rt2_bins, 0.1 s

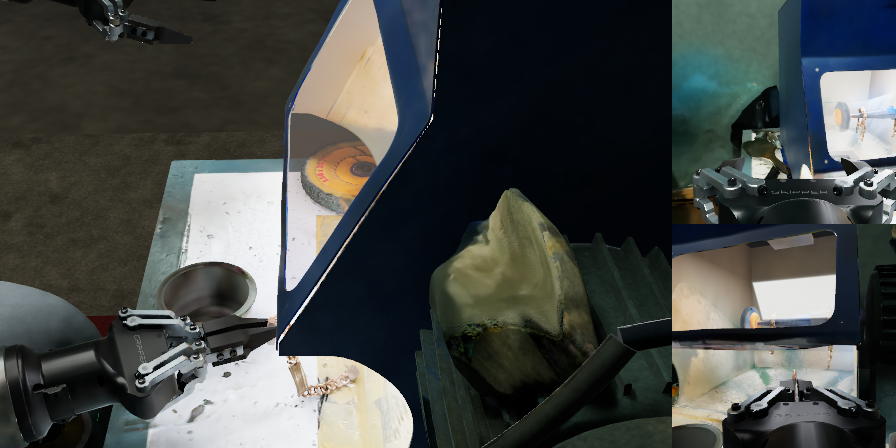R 375 -111 98, 95 32 2, 32 -95 -1, 6. L 305 212 220, 96 -13 -24, -14 -99 -1, 103. Camera 413 -590 546, 2 81 -59, 100 -3 0

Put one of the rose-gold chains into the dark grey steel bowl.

0 119 123 134 126 131 136 255 128 128 128 128 128 128 0
